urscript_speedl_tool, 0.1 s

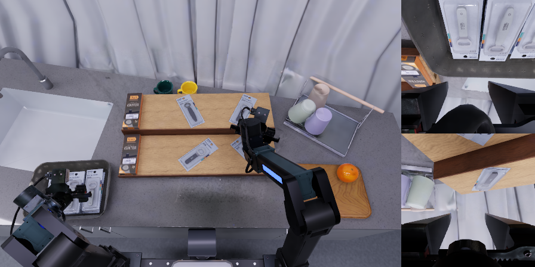R 196 830 480, 24 55 80, -95 -5 32, 57. L -454 884 258, -3 76 65, -100 2 -6, 57. Camera 1035, -1 88 47, 100 1 0

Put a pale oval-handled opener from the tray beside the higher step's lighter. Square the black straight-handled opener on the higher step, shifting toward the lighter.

speedl(in_tool([-0.017, 0.070, 0.120, 0.11, 0.32, 0.05]), a=5) # right
rq_move(84) # right
speedl(in_tool([0.044, 0.114, 0.071, -0.02, 0.45, -0.04]), a=5) # left
rq_move(85) # left
